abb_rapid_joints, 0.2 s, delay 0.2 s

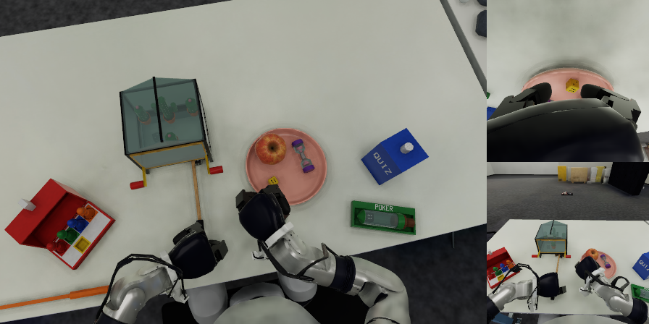R joints -15 -33 57 -25 -97 19 37, 293 -62 68, 39 -31 -86, 63 77 1, 36, tips -20 61 131, -21 103 125, -47 35 52. L joints -4 53 -35 -17 81 -38 15, 235 95 22, 36 -4 -93, -8 -100 1, 15, tips 20 75 129, 16 92 128, 49 36 55. Camera 181 6 755, 30 -5 -95, -18 -98 0
T_ROB_R: MoveAbsJ [-14.7,-33.1,57.5,-24.5,-97.4,18.8,37.2], vmax, fine, tool0;
T_ROB_R: g_MoveTo 36.4;
T_ROB_R: Set_thumb [-20.0,61.1,131.3];
T_ROB_R: Set_index [-21.2,103.4,125.1];
T_ROB_R: Set_middle [-47.4,34.8,52.2];
T_ROB_L: MoveAbsJ [-4.4,53.4,-35.0,-16.8,81.1,-37.5,15.2], vmax, fine, tool0;
T_ROB_L: g_MoveTo 14.6;
T_ROB_L: Set_thumb [19.8,75.1,129.1];
T_ROB_L: Set_index [15.5,91.9,127.8];
T_ROB_L: Set_middle [49.1,36.2,55.3];

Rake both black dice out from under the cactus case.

T_ROB_R: g_MoveTo 42.5;
T_ROB_R: Set_thumb [-20.0,61.2,131.3];
T_ROB_R: Set_index [-21.2,103.3,125.1];
T_ROB_L: MoveAbsJ [5.2,61.1,-32.5,-26.3,82.2,-35.4,17.9], vmax, fine, tool0;
T_ROB_L: g_MoveTo 0.0;
T_ROB_L: Set_index [15.6,92.0,127.9];
